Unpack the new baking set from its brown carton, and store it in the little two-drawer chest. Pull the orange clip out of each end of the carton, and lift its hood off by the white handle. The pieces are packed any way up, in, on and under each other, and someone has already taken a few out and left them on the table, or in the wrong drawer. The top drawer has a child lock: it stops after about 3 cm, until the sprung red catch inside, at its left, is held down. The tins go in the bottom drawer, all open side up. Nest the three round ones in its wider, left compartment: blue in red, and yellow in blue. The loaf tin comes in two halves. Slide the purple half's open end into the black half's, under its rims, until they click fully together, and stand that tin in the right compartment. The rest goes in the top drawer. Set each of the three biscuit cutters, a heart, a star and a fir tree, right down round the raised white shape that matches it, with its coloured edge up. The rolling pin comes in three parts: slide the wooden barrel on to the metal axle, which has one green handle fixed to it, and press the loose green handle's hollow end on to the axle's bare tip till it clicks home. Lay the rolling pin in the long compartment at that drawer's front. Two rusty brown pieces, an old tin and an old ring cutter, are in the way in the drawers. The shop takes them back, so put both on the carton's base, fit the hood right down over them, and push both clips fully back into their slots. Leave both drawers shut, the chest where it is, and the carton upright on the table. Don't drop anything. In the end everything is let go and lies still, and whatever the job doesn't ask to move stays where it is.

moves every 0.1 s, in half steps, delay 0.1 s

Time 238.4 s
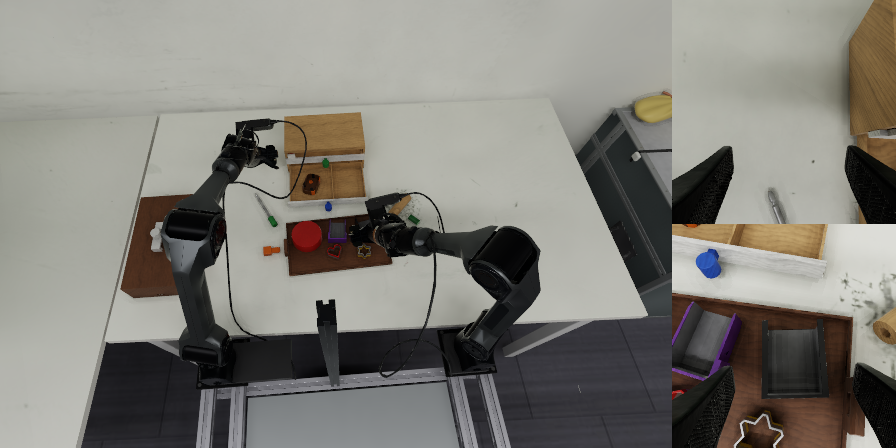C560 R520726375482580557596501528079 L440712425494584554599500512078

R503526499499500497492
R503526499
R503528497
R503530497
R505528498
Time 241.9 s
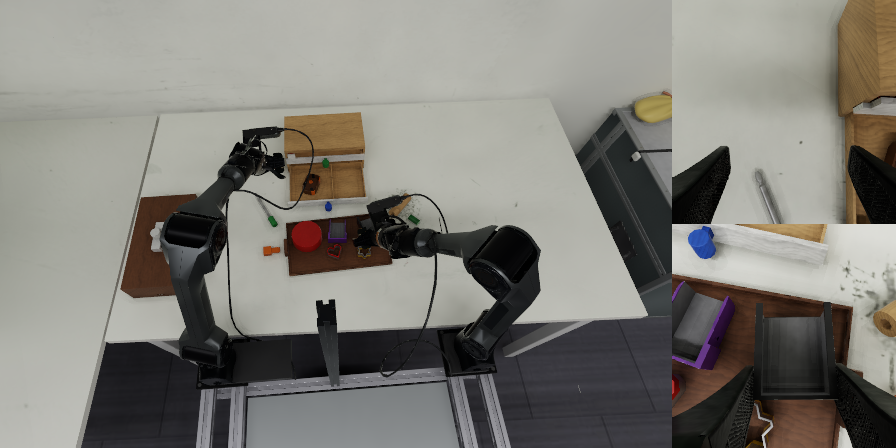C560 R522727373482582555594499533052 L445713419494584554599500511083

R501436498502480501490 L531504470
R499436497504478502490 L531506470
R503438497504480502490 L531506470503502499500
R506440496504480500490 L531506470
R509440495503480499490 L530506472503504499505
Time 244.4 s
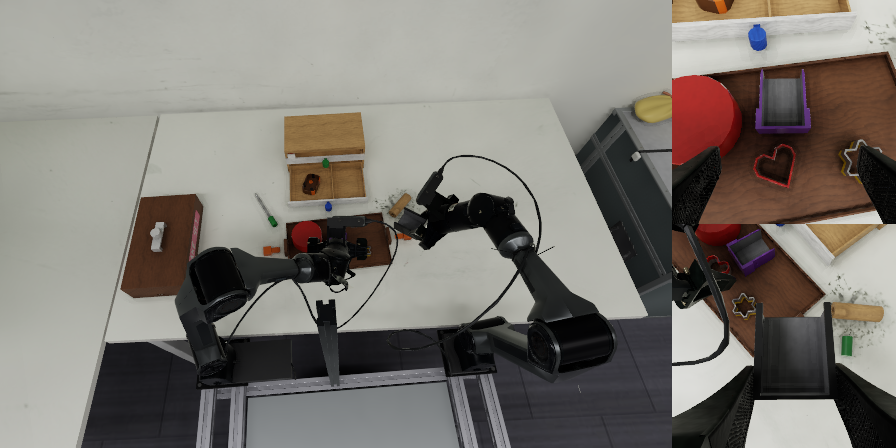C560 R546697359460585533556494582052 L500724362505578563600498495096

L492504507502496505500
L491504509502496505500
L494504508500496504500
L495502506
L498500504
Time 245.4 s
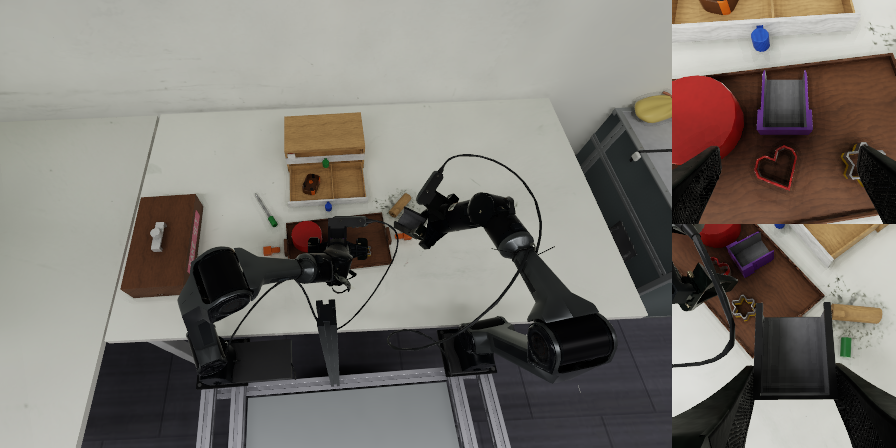C560 R546696360460585534556494583052 L499724363502578563600499497096

L495532524500500500476
L498534528500500500487
L503530526501502498488
L508526521502502496489
L509522519502502496494
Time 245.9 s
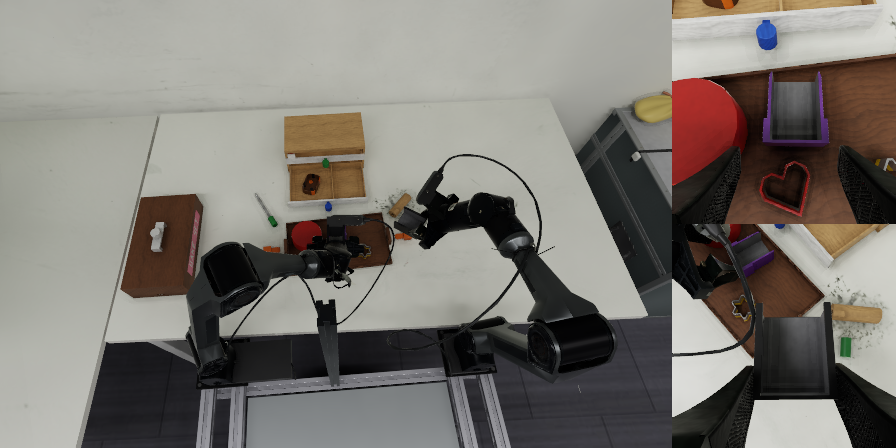C560 R546696360460585534556494583052 L497730368500578563600502498065

L509514513
L508512510
L508510510
L509512513
L509512513
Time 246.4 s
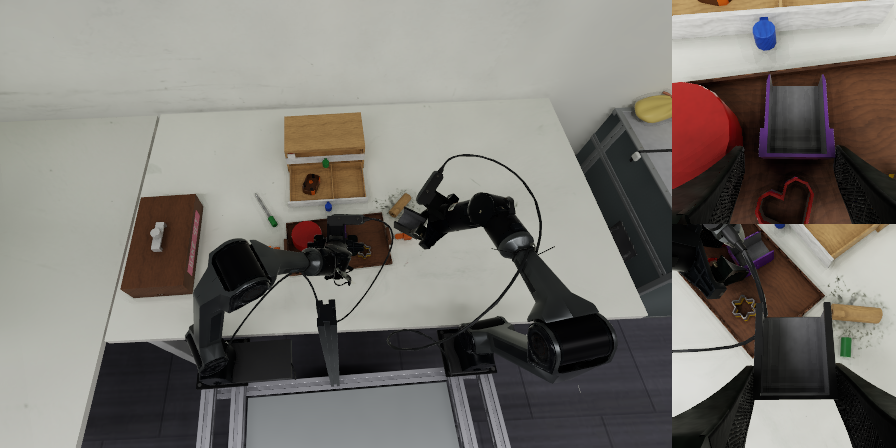C560 R546696360460585534556494583052 L497733370500578563600502498062

L509512513
L508506506
L507502503
L508500502
L509500500
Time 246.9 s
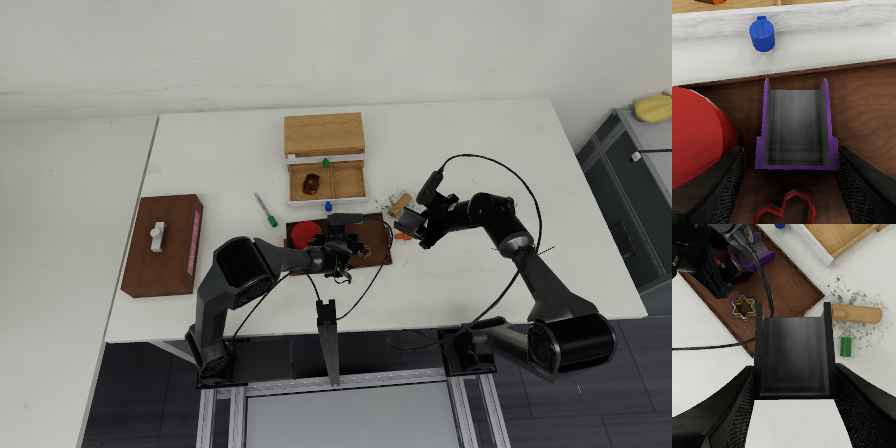C560 R546696360460585534556494583052 L497735372500578563600502498062

L509500500
L509500500
L506500501
L504500500
hold
hold
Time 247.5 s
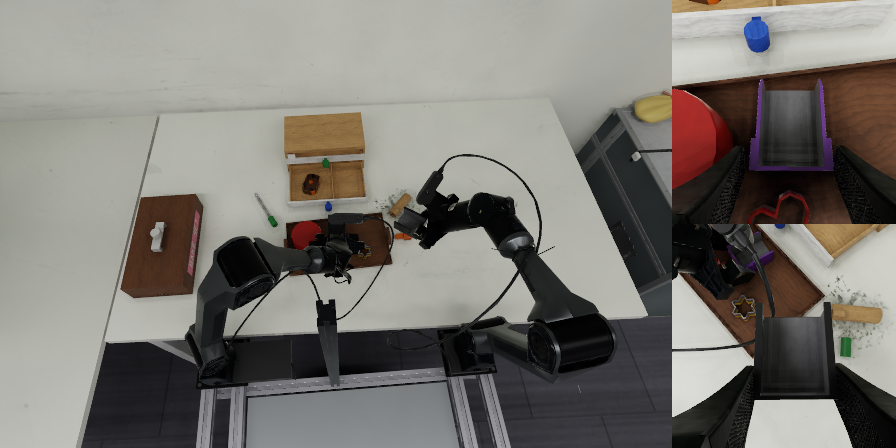C560 R546696360460585534556494583052 L498735372501577563600500497062

hold
L500500500500500500491
L500500500500500500491
L500500500500500500482
L500500500500500500482
L498500499500500500482
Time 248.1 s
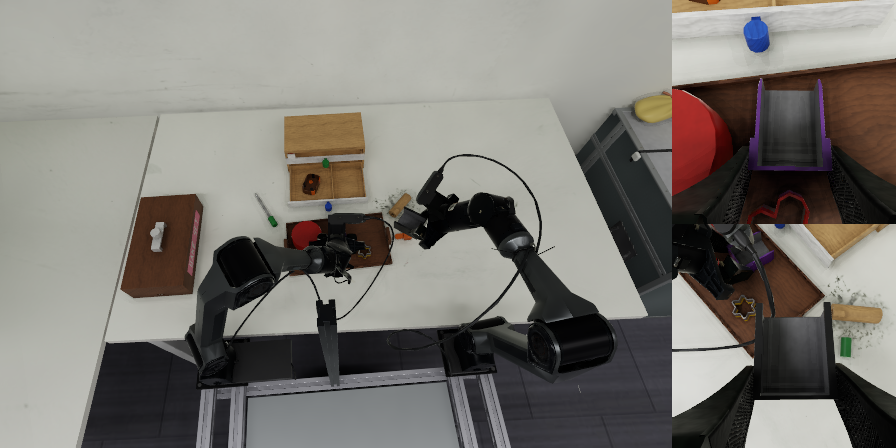C560 R546696360460585534556494583052 L498735372501577563600500497052

L498500499500500500491
L500500500500500500491
L498500499500500500491
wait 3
L498486499
L498474499
L498460499
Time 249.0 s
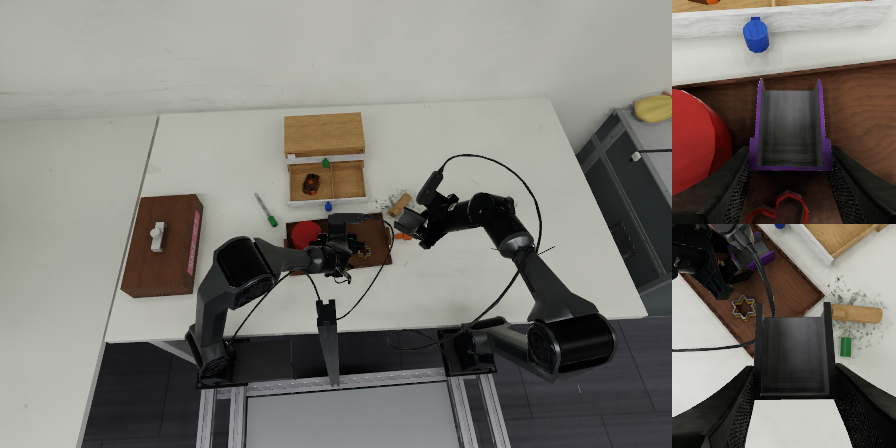C560 R546696360460585534556494583052 L498735372502578563600500497052

L500452500
L496446498496508509490
L494446493490518517490
L492452488485526524490
L489462486482530525490
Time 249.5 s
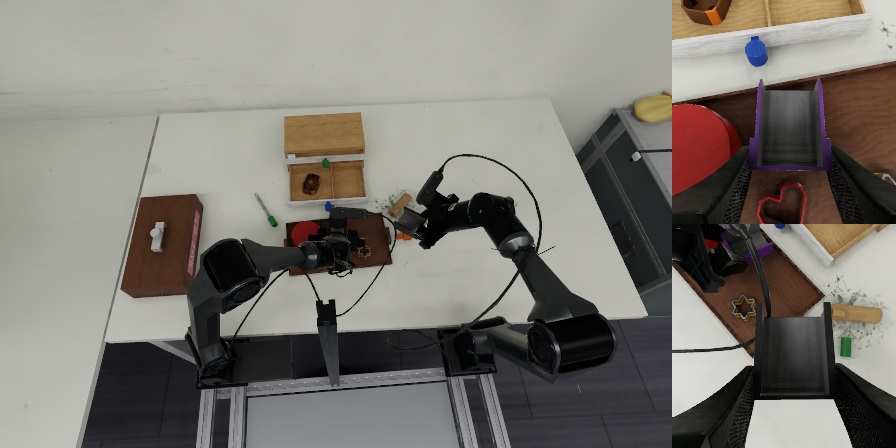C560 R546696360460585534556494583052 L498727371501581559599507489052

L490468484480532524490
L490468484478536523490
L492468483478538519490
L494468484477540516490
L495468482477540511490
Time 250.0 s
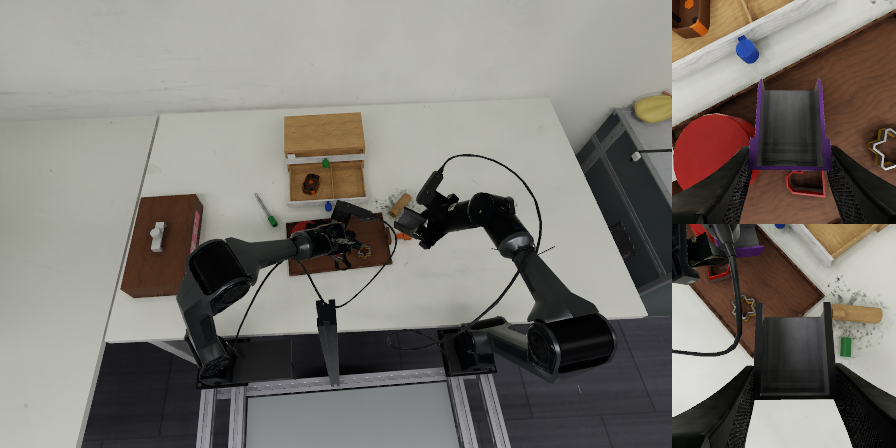C560 R546696360460585534556494583052 L496722368501589546591519462052

L497468483477540507490
L497470483479540503490
L497470483479542502490
R478500485500490500490 L499470482479544497490
R457500469500478500490 L501468483480544495490
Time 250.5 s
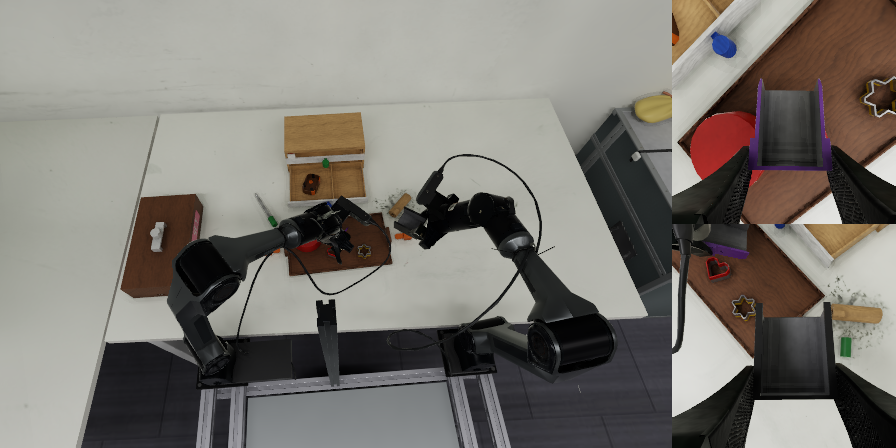C560 R546696360460585534556494583052 L494719365505594532578516439052

R442500458500470500490 L502468481482546492490
R440502453500468500490 L502466481484546488490
R440504453500468500490 L502466481485548484490
R441506451500468500490 L504466482488548483490
R439506450499468497490 L503466484491548481490
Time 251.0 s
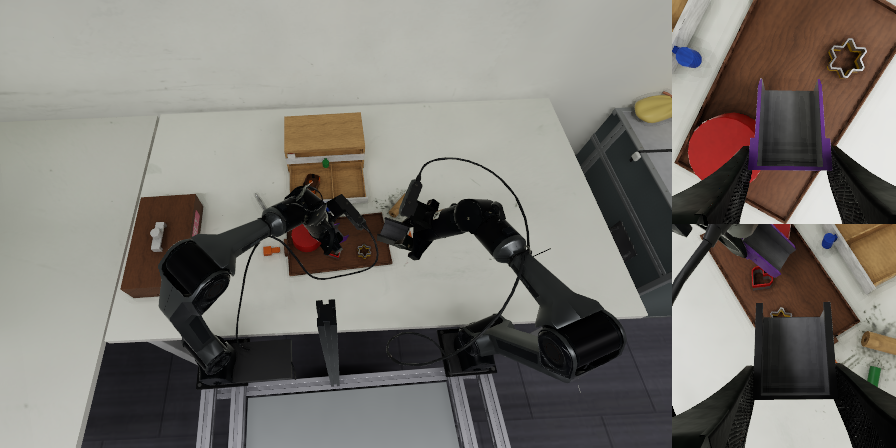C560 R534695352453585526538493592052 L492715362517597516556504417052

R439506450501466498490 L505466485492546479490
R460506468501478498490 L505466485494546475490
R481506489501490498490 L504468482497544474490
R495508502 L505466480498544471490
R499506506 L504468478501544470490
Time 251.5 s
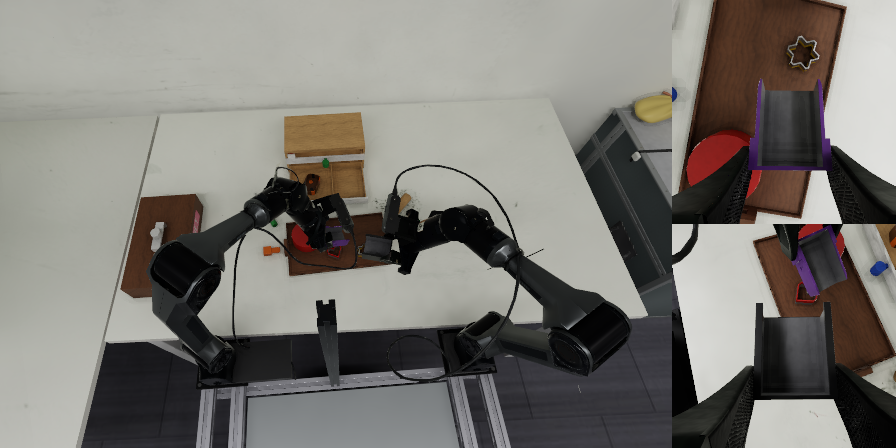C560 R526695344450585517522493597052 L492709359535594503525493403052

R499506506 L502472477503544466490
R499506506 L502472477503544464490
R499504506 L502472477508540464490
R499504506 L504470478510538465490
L504470478513534462490
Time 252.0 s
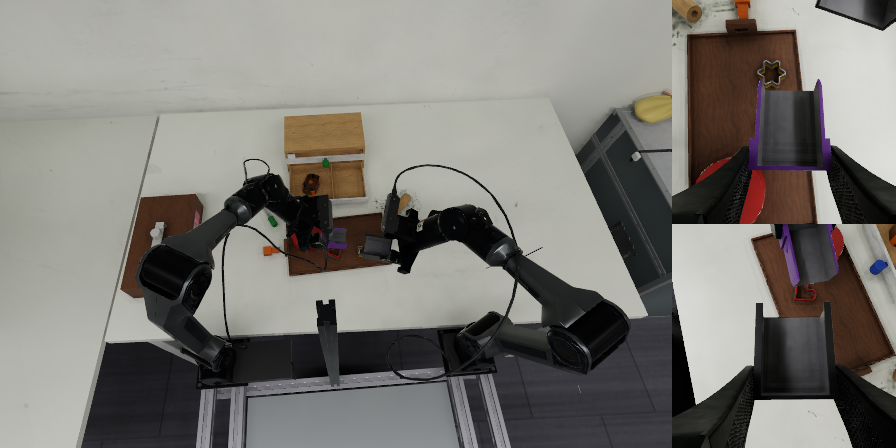C560 R526696344450585518522492597052 L490706357553585493496494400052

L504470478514532460490
L524470476514528465490
L545470474512522470490
L551474475507514479490
L549480479504508486490
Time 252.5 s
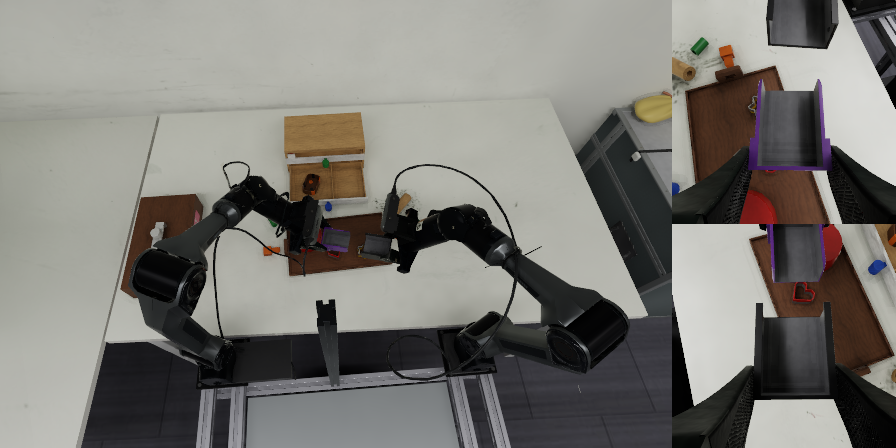C560 R526696345450585518522492597052 L494702353567574489479505402052

L533486486502502492490
L520488494
L511490496
L510490498
L510490498
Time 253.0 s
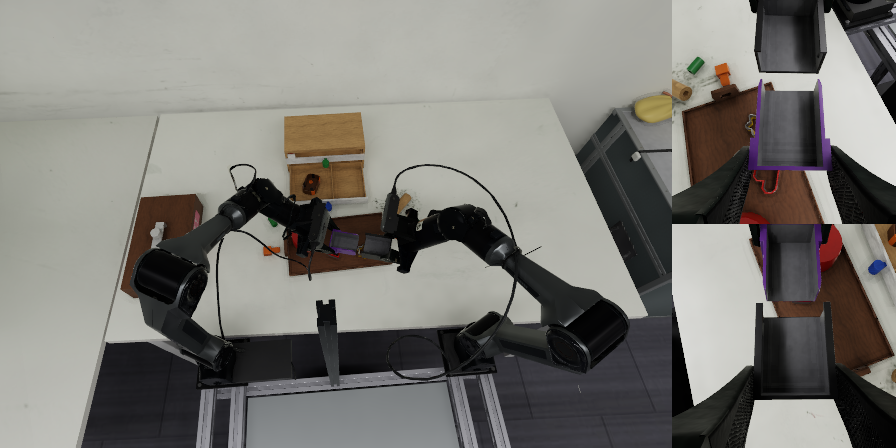C560 R526696345450585518522492597052 L497701352568573489478506403052

L508490497
L508492497
L503494497
L501496498
hold
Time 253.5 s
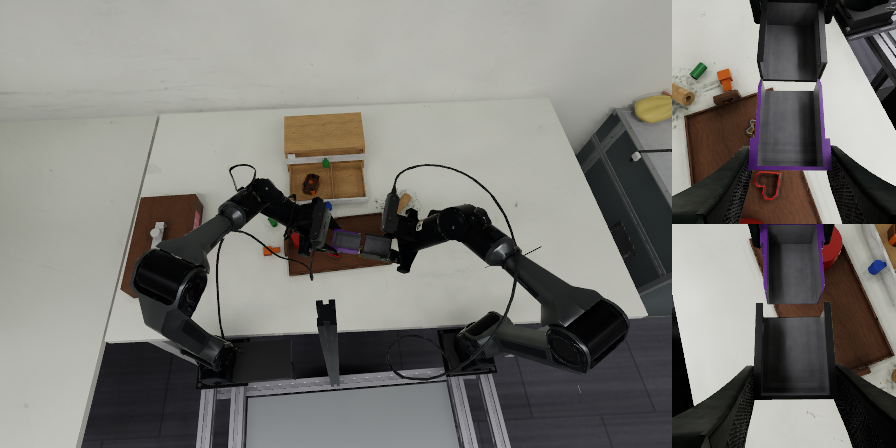C560 R526696345450585518522492597052 L498700352569571489478506403052

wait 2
L503500497
L508500497502502501490
L511500496
L512500497
L511498501
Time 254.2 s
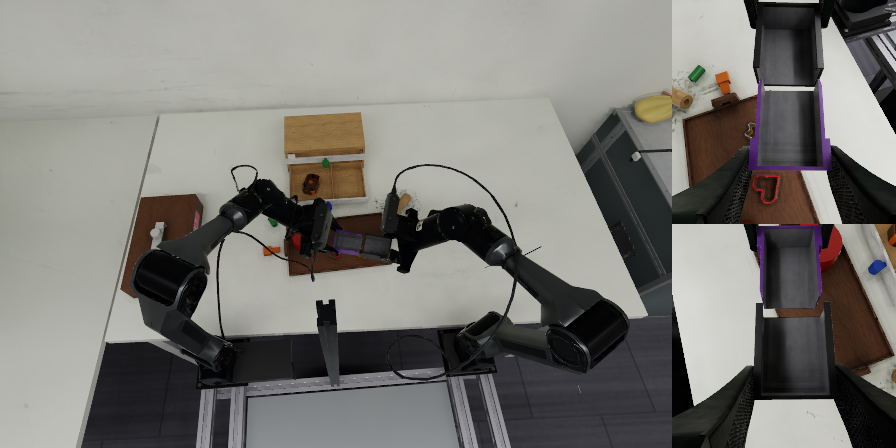C560 R526696345450585518522492597052 L499700351569571489478506403052

L511498501
L510498502
L510498502
L512496503
L517496501
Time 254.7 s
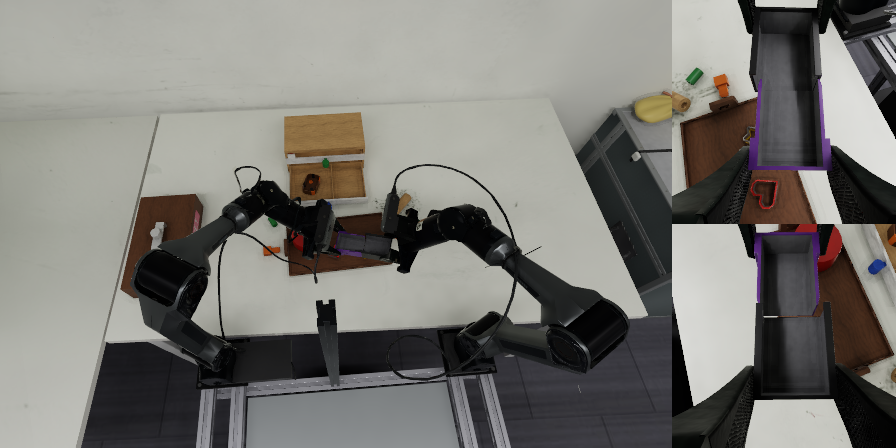C560 R526696345451585518522492597052 L500700350569572489478506403052

L517496501
L515496500
R498498499 L513494501
R498496499 L513494501
R496496498 L513494501
R496498498 L513494501
R498496499 L513494501
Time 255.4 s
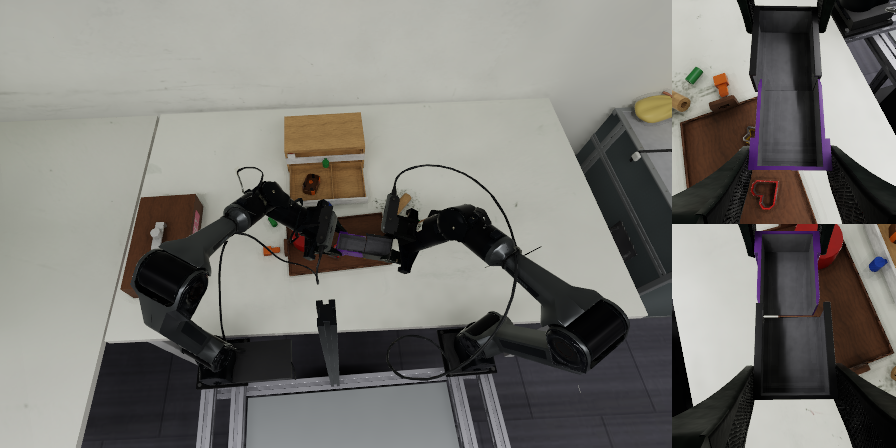C560 R526697345451586518522492597052 L501701350568572489477507403052

R497496501 L510494502
R496496500 L511494501
R496496500 L508494502
R496496500 L506494501
R496496500 L507494499
R494496499 L507494499
R496496500 L507494499
R494496499 L507494499
R494496499 L507494499
R494496499 L507494499
R494496499 L507494499
R494496499 L507494499
R494496499 L497496503
R494496499 L485496504
R494496499 L485496504
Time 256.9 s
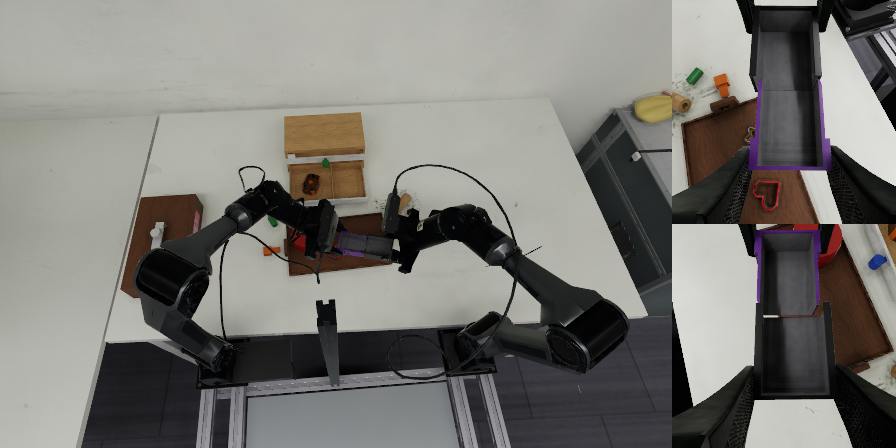C560 R526697345451586518522492597052 L501700351568572489477507403052

R496496500 L480498506
L468504507
R506502501 L464506507
R506504501 L466508506505504503490
R506504501 L472508504505504504490
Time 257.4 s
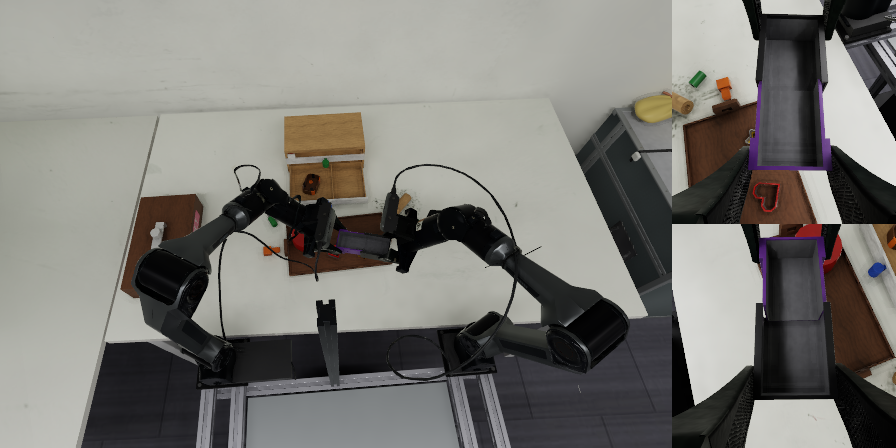C560 R525696345449584518523493597052 L501699351570570489478506403052

R504504500 L475508502
R503504497 L483508499
R503502497 L488508497
L493506497
L492506498
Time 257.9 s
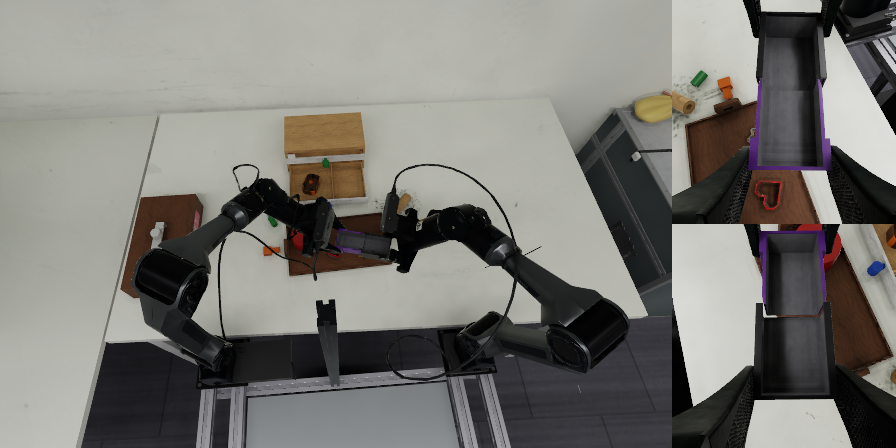C560 R525696345450585518522492597052 L501699351570570489478507403052

L491506500
L488506501
L487506500
L487506500
L486506502
L487506500
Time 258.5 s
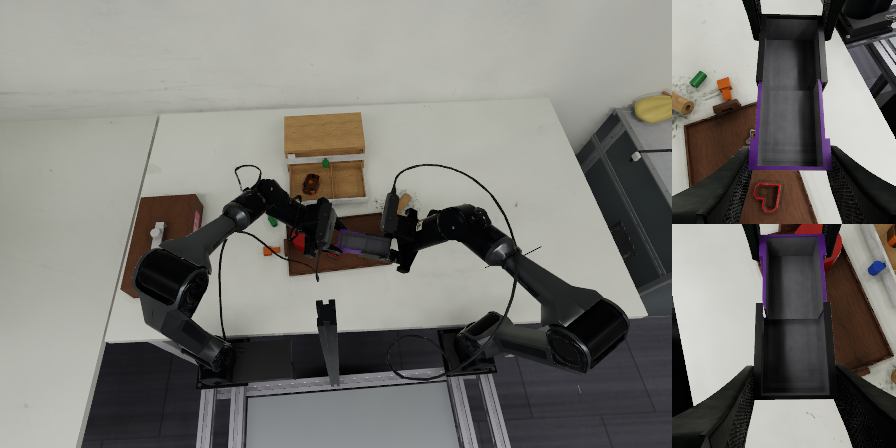C560 R525696345450585518522492597052 L501699351570571489478506403052

L488504501
L491502500
L494502499
L496500500
hold
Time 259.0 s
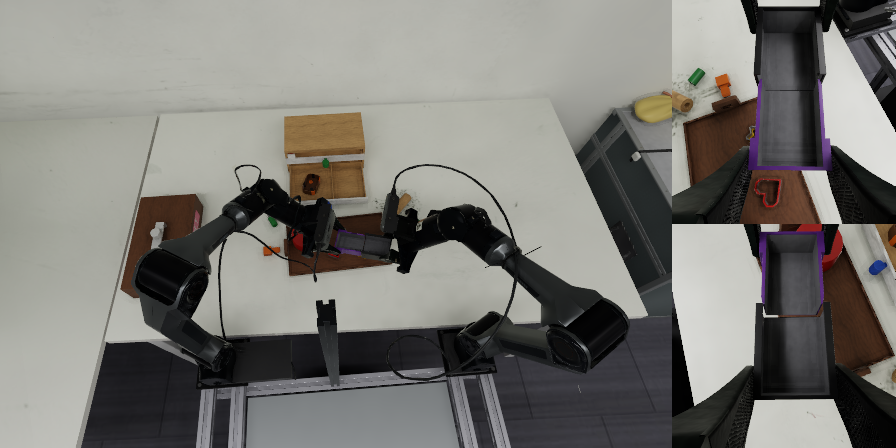C560 R525696345450585518522492597052 L500700351569572489477507403052

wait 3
L501502498
hold
L503502497
L506502496
L506502496
L507502499
L512500497
L517500497
L514500498
L511500501
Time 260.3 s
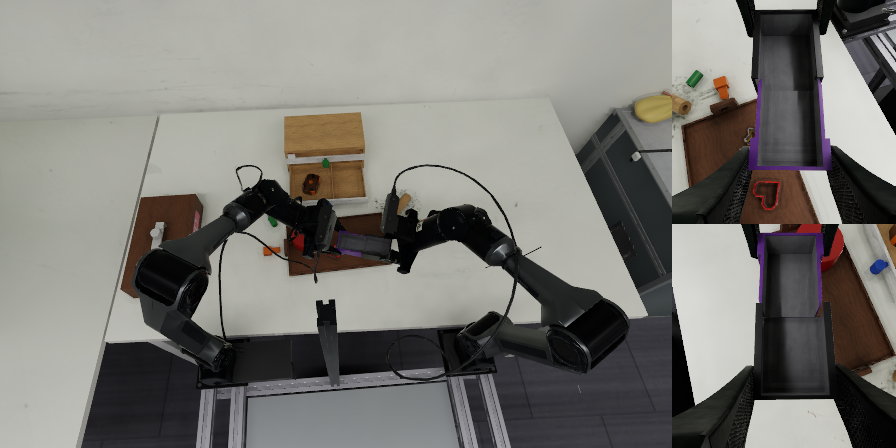C560 R526696344450585517522493597052 L501700350569572488476508403052

L508500502
L507500503
L507500503
L505500503
L505500503
L503500503
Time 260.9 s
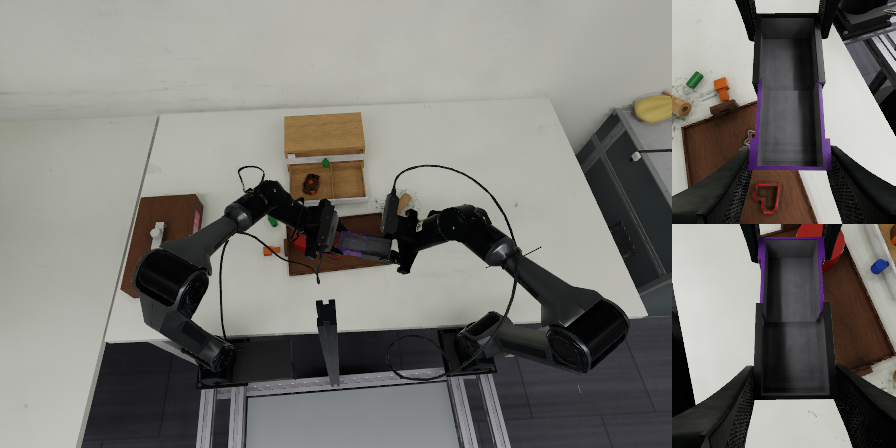C560 R526696344450585517522493597052 L502700350569572489476508403052

hold
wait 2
L517500497
L529498494
L532496493
L532496493
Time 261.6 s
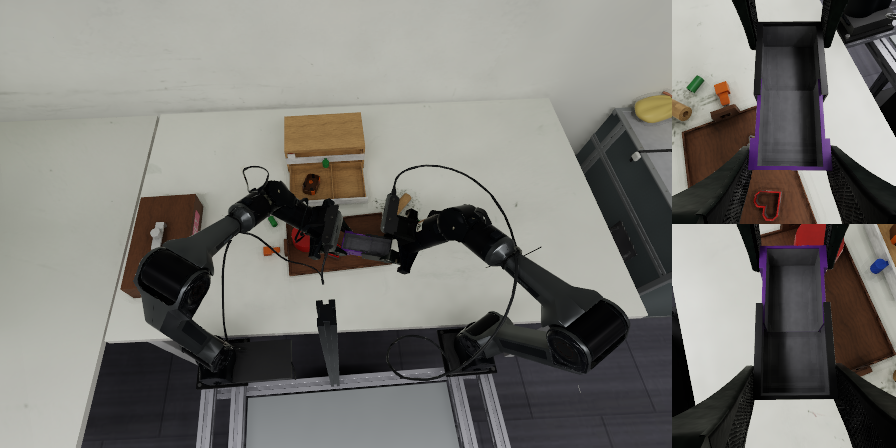C560 R526696344451585518522493597052 L505700350569572489477508403052

L528496493
L525498494
L523498493
L516498494
L515498496
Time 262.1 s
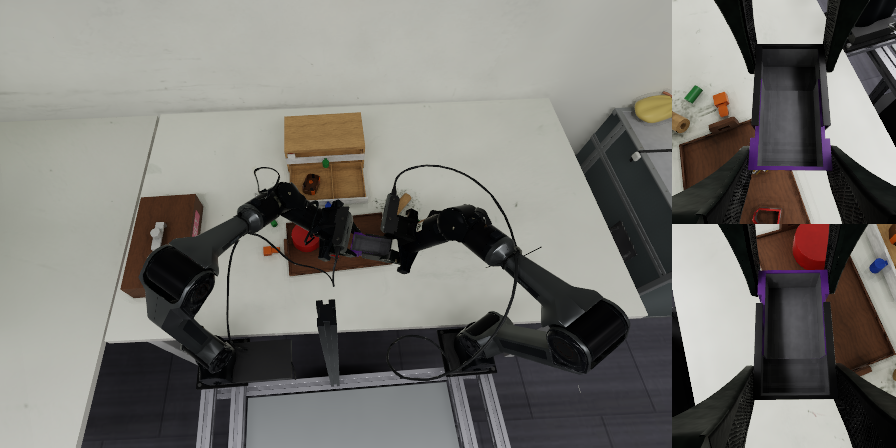C560 R526696344451585518522493597052 L510699349569572489477507403052

L515498496
L518496495
L513498495
L511498496
L510498493
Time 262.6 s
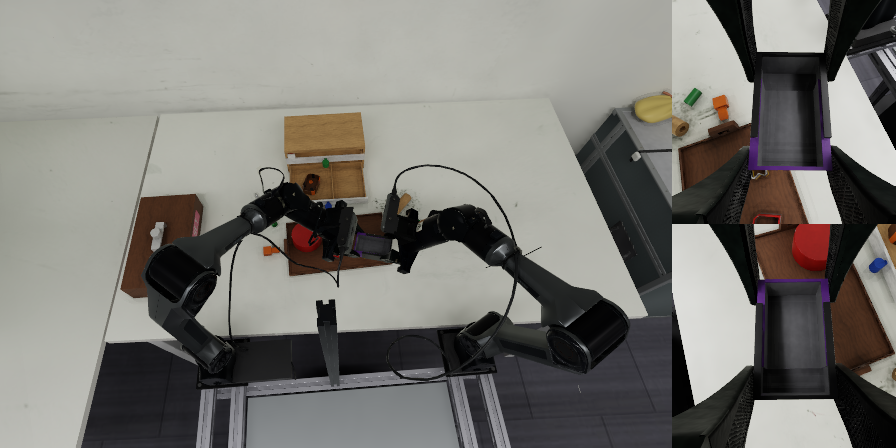C560 R526696345451585518522492597052 L511699348568572489477507403052

L510498493
L510498493
L510498493
L508498493
L507496494
L504496495
L504496495
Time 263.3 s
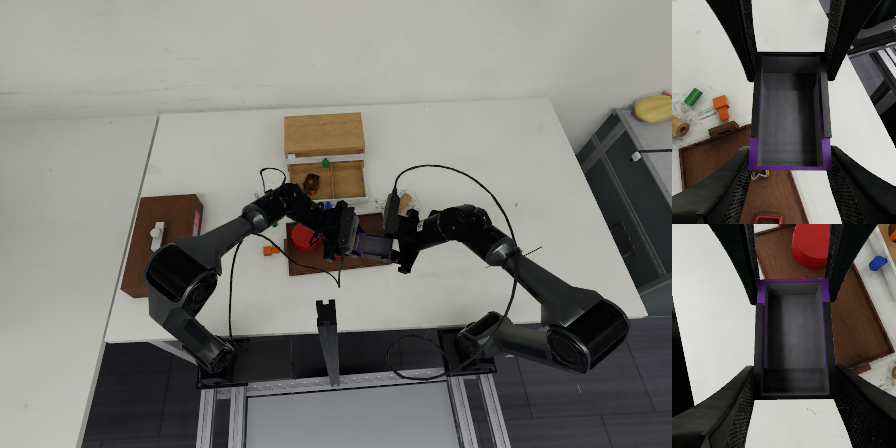C560 R526696345451586518522492597052 L512699349568573490477508403052

L504496495
L504496495
L503496497
L503496497
L503496497
L504496495
L503496497
L503496497
L499498497
L494498499
L494498499498500499516
L496498498498500499516
L494498499498500499511
R505502503 L487502505
R507502503 L483506508
